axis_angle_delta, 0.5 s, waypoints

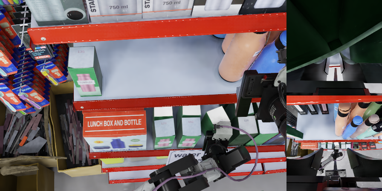R 240 -238 306, 86 -5 -51, -7 -100 -1, 87. L 290 -264 -273, 87 -11 -48, -14 -99 -2, 32. Camera 18 32 884, 38 -4 -93, -11 -99 0

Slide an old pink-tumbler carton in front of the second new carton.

right position: 0.0 0.0 0.0; rotation: -0.90 -0.13 0.42 0.1; gripper: 8.7
left position: 2.5 -0.3 0.1; rotation: 0.46 0.04 -0.89 1.2; gripper: 3.2
